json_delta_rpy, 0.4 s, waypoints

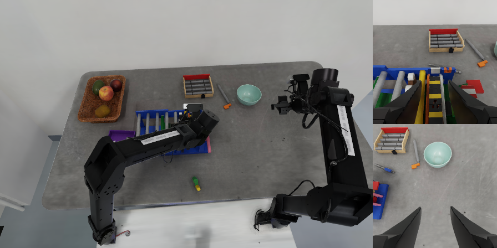R 326 -354 262, 60 9 -80, 6 -100 -7, 40. L 381 -34 171, 86 -2 -50, -3 -100 -1, 35. Camera -134 23 865, 57 -4 -82, -8 -100 -1

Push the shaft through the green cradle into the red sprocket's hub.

{"right": {"position": {"x": 59.3, "y": 26.6, "z": -12.7}, "rotation": {"roll": 2.5, "pitch": -5.3, "yaw": 12.2}}, "left": {"position": {"x": -1.1, "y": -1.4, "z": 5.7}, "rotation": {"roll": -0.2, "pitch": -0.3, "yaw": 0.1}, "grip": 0.39}}
